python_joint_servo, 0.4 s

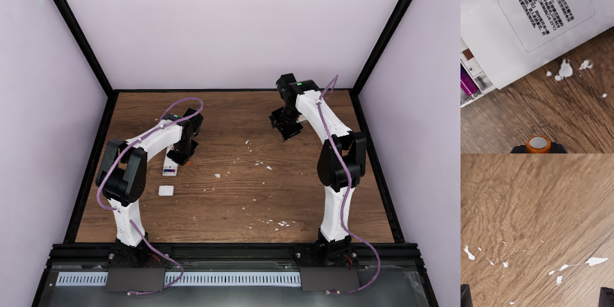R joints 15 117 108 -72 -4 74, 408 -179 138, 11 11 -99, -85 -51 -15, 60. L joints -24 109 79 -57 -9 -81, 342 183 62, 11 14 -98, 84 -55 2, 9. Camera -177 -1 946, 52 1 -85, 0 -100 -1
right.servo_j([0.270, 2.042, 1.877, -1.260, -0.075, 1.299])
right.gripper.move(0.060)
left.servo_j([-0.418, 1.907, 1.381, -0.993, -0.158, -1.407])
left.gripper.move(0.009)

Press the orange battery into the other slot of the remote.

left.servo_j([-0.275, 1.642, 1.059, -0.826, -0.259, -1.855])
left.gripper.move(0.000)
